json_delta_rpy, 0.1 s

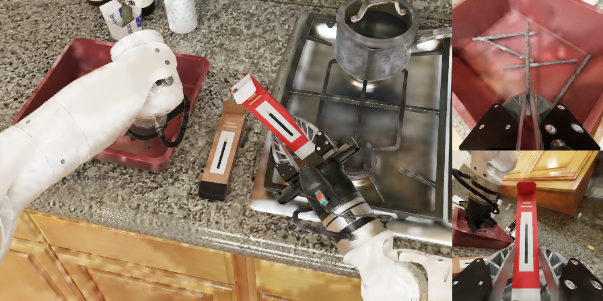R 556 -31 143, 82 53 20, 36 -76 53, 37. L 623 227 44, 38 23 -90, 45 -89 -4, 6. Camera -13 -19 839, 60 9 -79, 6 -100 -7

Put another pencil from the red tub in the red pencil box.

{"right": {"grip": 0.27}, "left": {"position": {"x": 0.0, "y": -1.0, "z": 9.5}, "rotation": {"roll": 2.4, "pitch": 0.7, "yaw": -3.5}, "grip": 0.00}}
